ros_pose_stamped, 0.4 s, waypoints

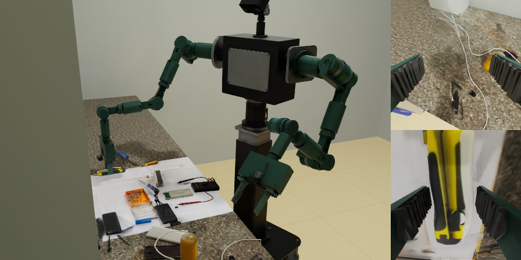R 565 -454 45, -1 1 -100, -34 -94 -1, 51. L 618 459 265, 73 -1 -68, 0 -100 1, 80. Base. Camera 1438 1087 886, -65 -68 -34, -72 69 0
right_pose: {position: {x: 0.5651, y: -0.4541, z: 0.0449}, orientation: {x: -0.985, y: 0.173, z: 0.005, w: 0.005}}
right_gripper: {position: 0.0513}
left_pose: {position: {x: 0.6176, y: 0.4586, z: 0.2655}, orientation: {x: 0.917, y: 0.001, z: 0.398, w: 0.006}}
left_gripper: {position: 0.0800}
base: {forward: 0.0000, left: 0.0000, turn_left: 0.000}

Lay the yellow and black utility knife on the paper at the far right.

right_pose: {position: {x: 0.5658, y: -0.4532, z: 0.0263}, orientation: {x: -0.985, y: 0.173, z: 0.005, w: 0.005}}
right_gripper: {position: 0.0111}
left_pose: {position: {x: 0.6176, y: 0.4587, z: 0.2655}, orientation: {x: 0.917, y: 0.001, z: 0.399, w: 0.006}}
